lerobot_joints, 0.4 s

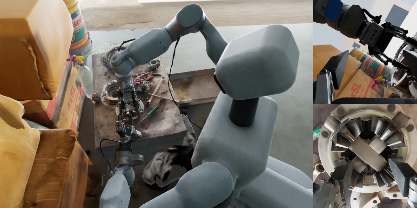R joints -126 -71 74 80 34 3 -62, 532 -109 108, 1 1 -100, 70 71 1, 52. L joints -10 -38 93 -101 10 -20 -55, 465 -5 202, 47 -83 29, -27 -45 -85, 76. Camera 61 430 1016, 29 -54 -79, -88 -48 0
{"right_j1.pos": -126.1, "right_j2.pos": -70.7, "right_j3.pos": 74.1, "right_j4.pos": 80.2, "right_j5.pos": 33.5, "right_j6.pos": 3.1, "right_j7.pos": -61.6, "right_grip.pos": 51, "left_j1.pos": -10.1, "left_j2.pos": -38.5, "left_j3.pos": 92.9, "left_j4.pos": -100.9, "left_j5.pos": 9.7, "left_j6.pos": -20.4, "left_j7.pos": -55.5, "left_grip.pos": 75}

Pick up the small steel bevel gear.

{"right_j1.pos": -126.0, "right_j2.pos": -69.8, "right_j3.pos": 75.6, "right_j4.pos": 80.4, "right_j5.pos": 33.1, "right_j6.pos": 3.0, "right_j7.pos": -63.4, "right_grip.pos": 51, "left_j1.pos": -10.1, "left_j2.pos": -38.4, "left_j3.pos": 92.9, "left_j4.pos": -100.9, "left_j5.pos": 9.7, "left_j6.pos": -20.4, "left_j7.pos": -55.6, "left_grip.pos": 75}
